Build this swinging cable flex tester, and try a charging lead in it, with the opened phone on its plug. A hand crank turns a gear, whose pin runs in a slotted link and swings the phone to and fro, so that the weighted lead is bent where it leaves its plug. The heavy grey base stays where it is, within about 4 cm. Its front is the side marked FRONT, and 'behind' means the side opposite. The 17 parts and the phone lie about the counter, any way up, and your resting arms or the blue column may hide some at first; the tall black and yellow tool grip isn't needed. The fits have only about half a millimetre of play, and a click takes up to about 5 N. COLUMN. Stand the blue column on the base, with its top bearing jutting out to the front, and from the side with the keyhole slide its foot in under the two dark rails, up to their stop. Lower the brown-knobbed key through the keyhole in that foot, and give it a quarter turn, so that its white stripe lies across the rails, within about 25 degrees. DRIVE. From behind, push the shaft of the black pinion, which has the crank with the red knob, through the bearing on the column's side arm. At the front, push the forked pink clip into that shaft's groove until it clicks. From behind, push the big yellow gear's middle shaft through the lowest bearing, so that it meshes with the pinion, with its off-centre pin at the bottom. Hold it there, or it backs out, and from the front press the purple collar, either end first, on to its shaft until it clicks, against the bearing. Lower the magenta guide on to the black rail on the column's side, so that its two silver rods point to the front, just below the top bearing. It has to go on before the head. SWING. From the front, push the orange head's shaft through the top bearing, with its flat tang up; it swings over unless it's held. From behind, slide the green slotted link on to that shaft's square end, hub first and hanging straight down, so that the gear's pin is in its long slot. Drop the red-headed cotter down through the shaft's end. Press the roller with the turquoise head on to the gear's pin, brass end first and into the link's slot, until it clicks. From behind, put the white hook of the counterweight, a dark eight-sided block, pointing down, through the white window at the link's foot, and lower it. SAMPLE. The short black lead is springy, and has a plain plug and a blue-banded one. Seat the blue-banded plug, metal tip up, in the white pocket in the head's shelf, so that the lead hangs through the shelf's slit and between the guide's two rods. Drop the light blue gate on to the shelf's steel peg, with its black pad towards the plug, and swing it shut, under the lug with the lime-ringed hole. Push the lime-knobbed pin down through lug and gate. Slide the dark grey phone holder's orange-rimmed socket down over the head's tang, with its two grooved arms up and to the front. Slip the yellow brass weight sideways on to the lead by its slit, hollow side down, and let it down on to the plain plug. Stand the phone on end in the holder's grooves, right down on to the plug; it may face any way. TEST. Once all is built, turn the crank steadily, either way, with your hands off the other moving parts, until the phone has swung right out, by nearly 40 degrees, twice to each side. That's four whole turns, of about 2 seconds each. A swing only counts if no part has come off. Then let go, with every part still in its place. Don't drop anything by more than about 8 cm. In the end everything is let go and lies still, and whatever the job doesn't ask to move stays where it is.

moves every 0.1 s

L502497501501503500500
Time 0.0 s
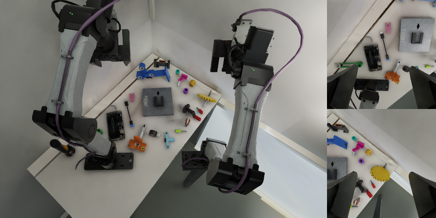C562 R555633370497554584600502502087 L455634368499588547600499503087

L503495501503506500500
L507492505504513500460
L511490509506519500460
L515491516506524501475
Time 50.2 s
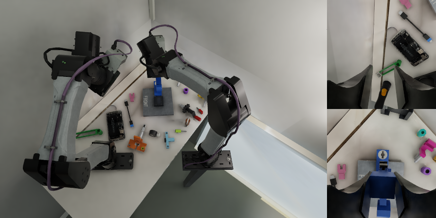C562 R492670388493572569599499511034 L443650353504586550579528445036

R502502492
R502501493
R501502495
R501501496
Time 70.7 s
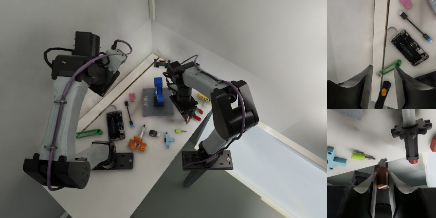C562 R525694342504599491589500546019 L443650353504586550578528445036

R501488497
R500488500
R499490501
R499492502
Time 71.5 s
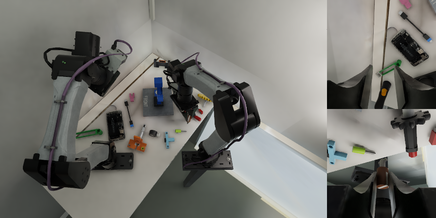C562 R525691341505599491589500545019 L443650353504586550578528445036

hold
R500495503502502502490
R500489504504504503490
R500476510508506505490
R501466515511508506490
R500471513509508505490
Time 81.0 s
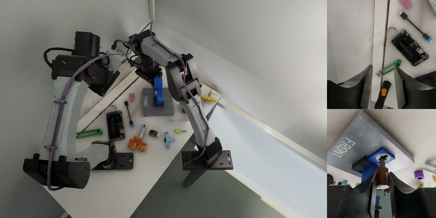C562 R491693382507600493565501576020 L443650353504586550578528445036

R500501500
R500502500
R500504500
R499505501
R499506502
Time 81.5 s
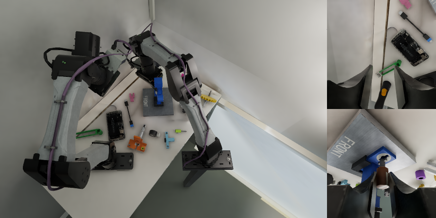C562 R492694381508599491565502576020 L443650353504586550578528445036

R498507503
R497507504
R497508504
R497508504
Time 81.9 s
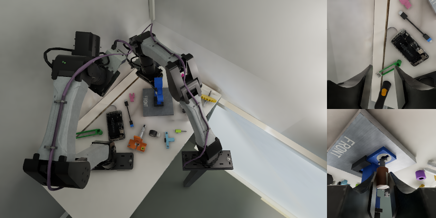C562 R492694381507599492565502576020 L443650353504586550578528445036

R498507504
R498508504
R497508504
R497507504
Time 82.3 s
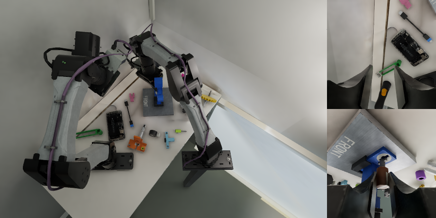C562 R492694381507599492565501576020 L443650353504586550578528445036

R497507504
R498507504
R498507503
R498507503
R498506503
R498507503
R498507503
R498507503
R498506503
R498506503
R498507503
R498503502
R499500502
R499497502
R499494502
R499491502
R498488503
R498488503
R498489503
R500491500
R500492499
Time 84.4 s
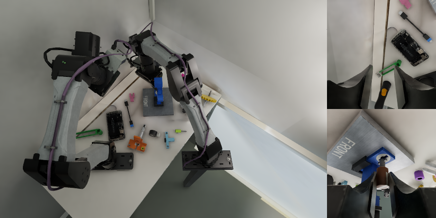C562 R491693382506600493565501576020 L443650353504586550578528445036

R500492499
R500492499
R502494498
R503497495497500498490
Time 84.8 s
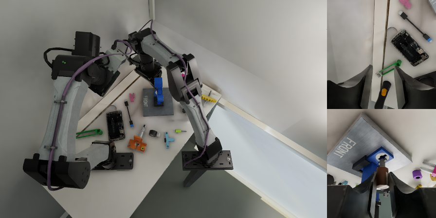C562 R490691383505600495565501576020 L443650353504586550578528445036

R504500494497500498490
R502501496
R501501498
hold
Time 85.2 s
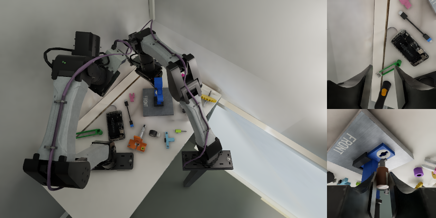C562 R491691382506600493565501576020 L443650353504586550578528445036

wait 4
R501503502501501500490
R501506503501502501490
R502508505501503501490
R500508504501503501490
R500507504
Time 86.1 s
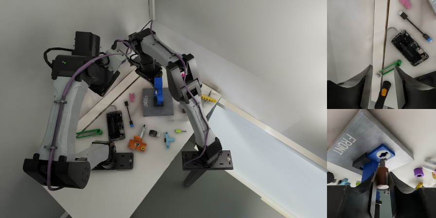C562 R491691382506600493565501576020 L443650353504586550578528445036

R501507503
R501507503
R501507503
R501504503
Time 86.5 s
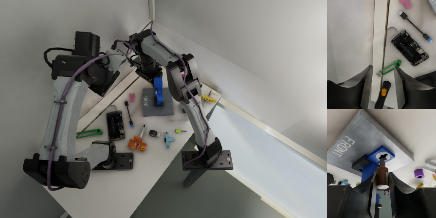C562 R491693382506600493566501575020 L443650353504586550578528445036

R500502503
hold
hold
hold
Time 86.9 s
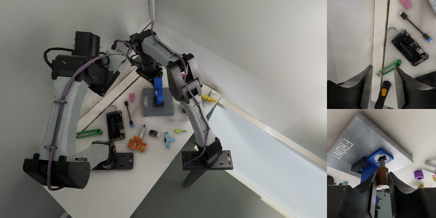C562 R491693383506600494567501574020 L443650353504586550578528445036

hold
R500500499
R500501499
R500503499
R500504499499499499490
R500505500
R500505500
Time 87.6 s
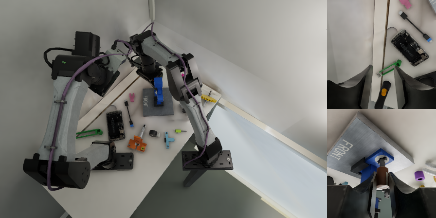C562 R491694383506600493567501574020 L443650353504586550578528445036

R499506500
R499506500499498500490
R499505500
R499505500
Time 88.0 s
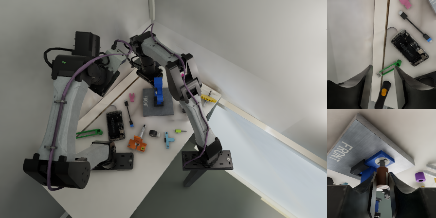C562 R491696383507599492567501574020 L443650353504586550578528445036

R499503500
R499502500
hold
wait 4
R500502500500500500490
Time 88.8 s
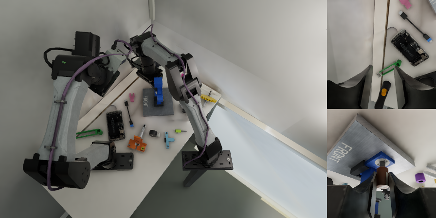C562 R491696383507599492567501574020 L443650353504586550578528445036

R500502499
R500503499
R500504499500501501490
R500504499
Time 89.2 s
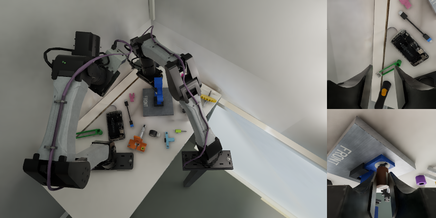C562 R491698383507599492567501575020 L443650353504586550578528445036

R500504499
R499502500
R500502500
R500501500
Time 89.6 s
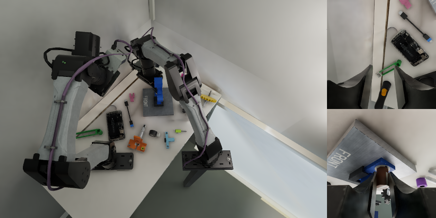C562 R491699383507599492567501575020 L443650353504586550578528445036

R500502499
R500502499
R500502499
R500502499
R500502499
R500502499
R500502499
R500502499
R500502499
R500502499
R500502499
R500502499
R500502499
R500502500
R500501499500502500490
R500501499500503500490
R501500500500509500490
R501500500500514500490
R501500500500520500490
R502500500499524500490
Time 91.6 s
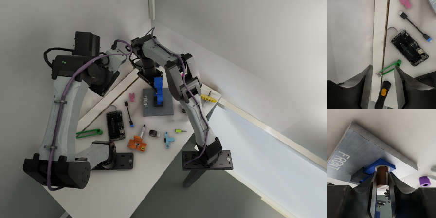C562 R492699383506600492573500568020 L443650353504586550578528445036

R502499500499527501490
R502499500498528501490
R502499500498529501490
R501499501499529501490
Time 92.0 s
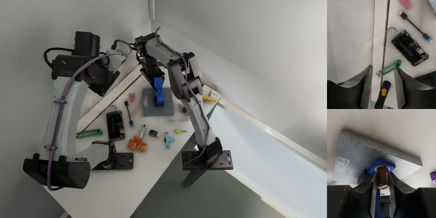C562 R492699383503600491587501549020 L443650353504586550578528445036

R502498500499529500490
R502498500499529500490
R502498500499529500490
R502498499499529501490
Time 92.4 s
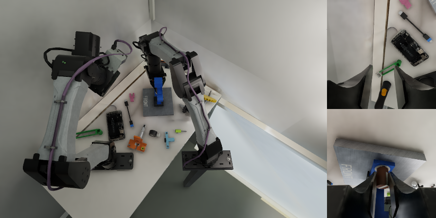C562 R493699383501599490597502525020 L443650353504586550578528445036

R502498499499529501490
R502498499500528500490
R502498499499528500490
R502498499499528500490
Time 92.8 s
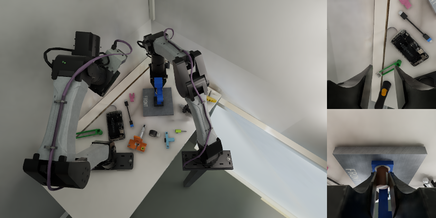C562 R493699384498599490600502500020 L443650353504586550578528445036

R502498499499529500490
R501498498499529500490
R501498498499528500490
R501498498499528500490
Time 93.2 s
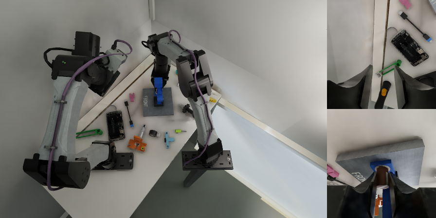C562 R494699383495599490597503475020 L443650353504586550578528445036

R501498498499528500490
R501498498499528500490
R501498498499528499490
R501498498499527499490
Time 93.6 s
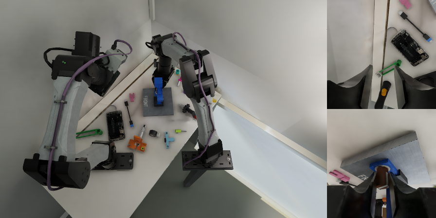C562 R494699383493599492588503452020 L443650353504586550578528445036

R500498498499523500490
R500498498499519500490
R500498498499513500490
R500498499499509500490
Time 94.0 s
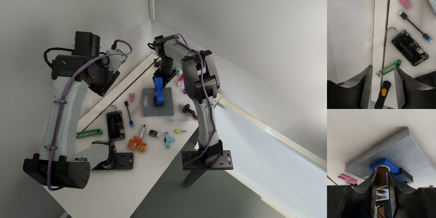C562 R495699383491599492579502439020 L443650353504586550578528445036

R499498499499506500490
R499498499499504500490
R499498499500504500490
R499498499500504500490
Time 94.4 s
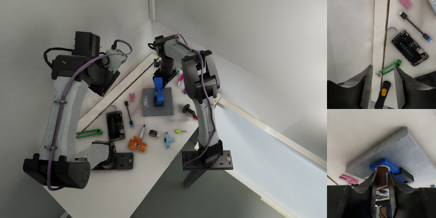C562 R495700383491599492578502437020 L443650353504586550578528445036

R499498499500503500490
R499498499
R499498499
R499498499
R499498499
R499498499
R499498499
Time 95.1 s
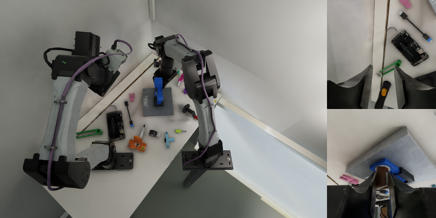C562 R495700383491599492577502437020 L443650353504586550578528445036

R500500500500501500514
R500501502500500500514
R500501502500500500512
R499498503
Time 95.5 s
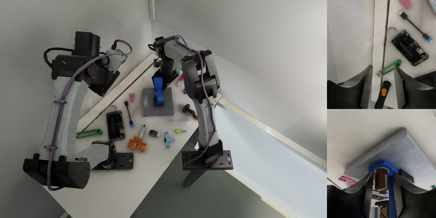C562 R495701383492599492577501437032 L443650353504586550578528445036

R499497503
R500496503
R500497502
R500497503
R500497503
R500497502
R500496503
R500495503
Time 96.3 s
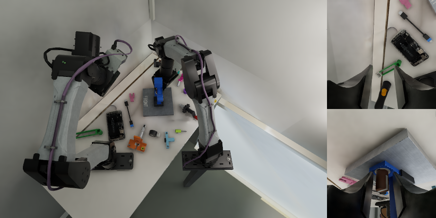C562 R495701383491599492577502437032 L443650353504586550578528445036

R500496502
R501498499
R501500497
R501500498
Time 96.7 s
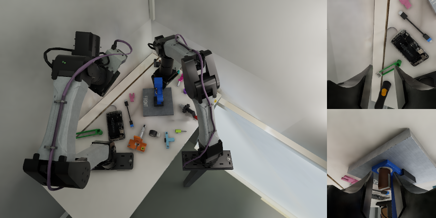C562 R494700384491599493577502437032 L443650353504586550578528445036

R501500498
hold
hold
hold
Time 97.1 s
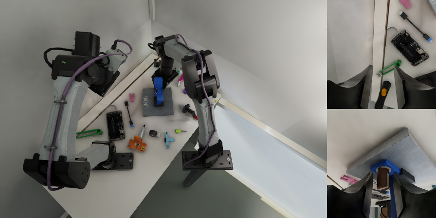C562 R495700383491599492577502437032 L443650353504586550578528445036

hold
R501497500
R501494500
R502483500
R502473501
R505463501503498499500
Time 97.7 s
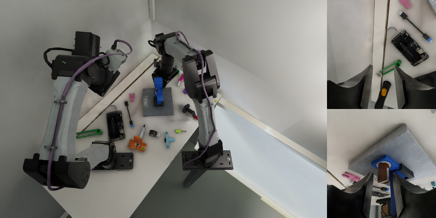C562 R495696384491599492577502436032 L443650353504586550578528445036

R508458499505497498500
R512456496509493497500
R515452495514489495500
R519446496520486494500
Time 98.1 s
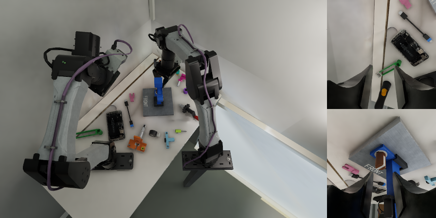C562 R497687384494600497580503440032 L443650353504586550578528445036

R521443496523484493500
R523447493523482492500
R524453491522482491500
R524458490522481490506
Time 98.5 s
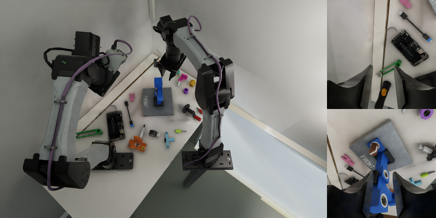C562 R505672382498599516588509453033 L443650353504586550578528445036

R523458491523480490506
R522458491525479491500
R521457492526478491500
R521460491526478491500
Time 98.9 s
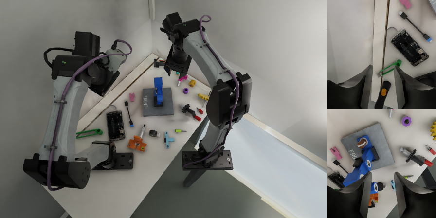C562 R512661377501595533595510471038 L443650353504586550578528445036

R520462490526478491500
R521470487525478491500
R521474484525478491500
R520485482523476491500
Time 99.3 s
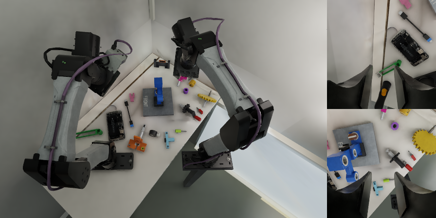C562 R520655368498588548599506492038 L443650353504586550578528445036

R518492482523475491500
R513506485520474491500
R510515488519474492500
R504510498516480495500
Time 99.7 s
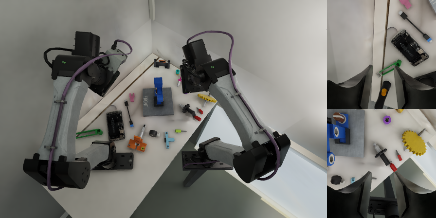C562 R527661358495583555599497515038 L443650353504586550578528445036

R500513503515480497500
R497516506514478498500
R497517505513480498500
R495519505511478498500
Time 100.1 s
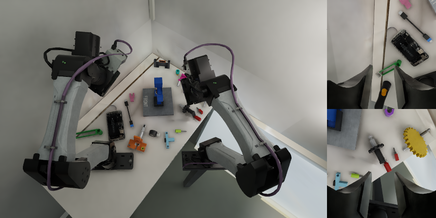C562 R530671354489583555595492531038 L443650353504586550578528445036

R493521509511476498500
R494518510511479498500
R493520511509478498500
R492517513509478498500
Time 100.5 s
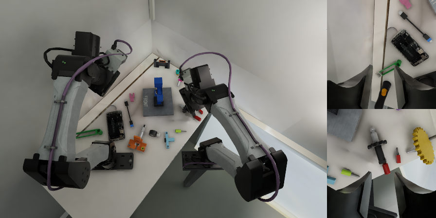C562 R530681352484585550587489548038 L443650353504586550578528445036

R493516514509480499500
R493516514507482499500
R492513515506483499500
R492511515506485499500
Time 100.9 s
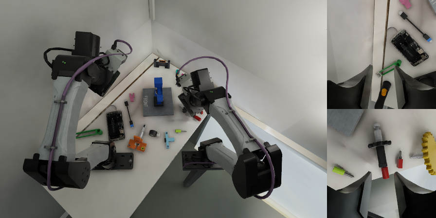C562 R531688352480587545579487560038 L443650353504586550578528445036

R492509514506487499500
R493507513507489500500
R494504513507491501500
R494504512507492501500
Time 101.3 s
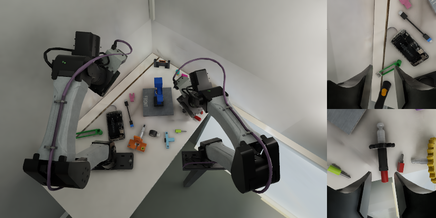C562 R530691352479589541574487566038 L443650353504586550578528445036

R494504512506492501500
R494506511506492501500
R494506511505492501500
R494504510506493502500
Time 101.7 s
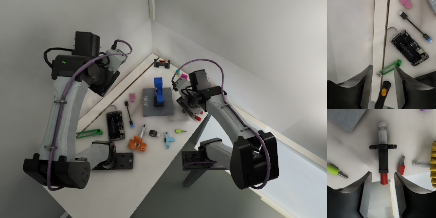C562 R531694352479590538570487570038 L443650353504586550578528445036

R494500511507494502500
R494498511508495503500
R494498511508496503500
R494498510507497503500
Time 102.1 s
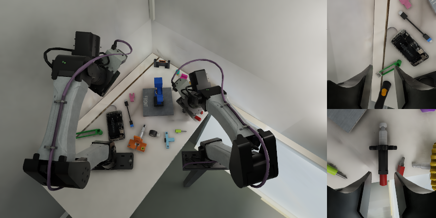C562 R530694352478590538569487571038 L443650353504586550578528445036

R494498510507497503500
R494496509507497502500
R495495509506498502500
R497495507505499501500
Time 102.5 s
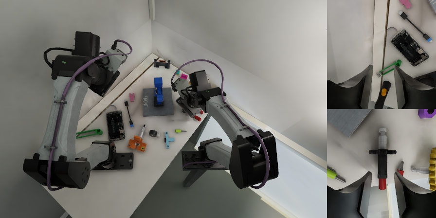C562 R529694354476588541568485572038 L443650353504586550578528445036

R497497504503499501500
R499499501
hold
hold
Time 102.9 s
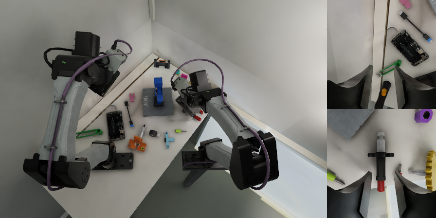C562 R529694355475587543568484572038 L443650353504586550578528445036

hold
R500503499
R500507500
R499513502
R499516504
R499515504
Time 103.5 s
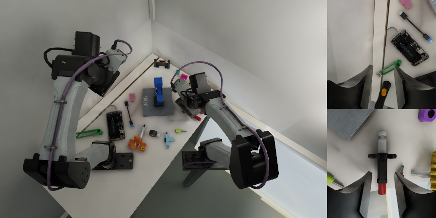C562 R529697355475587543568484572038 L443650353504586550578528445036

R500514505
R500512505
R499512505
R499510504
